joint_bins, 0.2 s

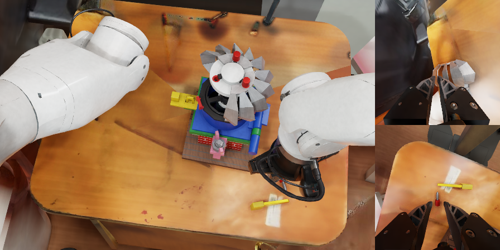R joints -4 -67 -53 -80 -35 -27 25, 377 -160 28, -3 0 -100, -22 98 1, 28. L joints 24 -75 18 -46 -98 47 40, 563 222 66, 36 39 -85, -35 -79 -51, 6. Camera 95 19 924, 39 -1 -92, -2 -100 0

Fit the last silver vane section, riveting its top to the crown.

127 127 128 129 128 129 128 88 122 125 145 130 115 121 125 18
